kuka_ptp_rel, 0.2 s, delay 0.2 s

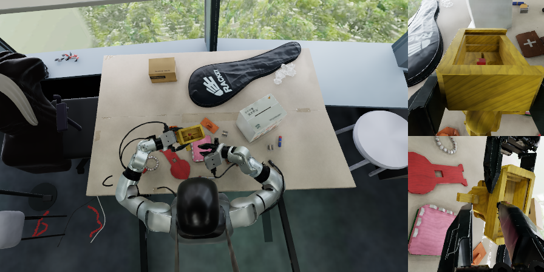R joints -40 -56 15 -41 12 23 54, 248 -15 179, 28 82 -50, 71 17 69, 24. L joints -42 57 -14 -13 -37 29 -49, 314 52 161, 33 -88 -35, -94 -27 -23, 62. Camera 3 -15 1039, 33 -2 -94, -6 -100 0

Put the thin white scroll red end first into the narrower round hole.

R: PTP_REL {A1 10.00, A2 0.41, A3 -3.32, A4 0.71, A5 2.69, A6 -3.33, A7 0.27}
R: GRIP(25.1)
L: GRIP(21.2)
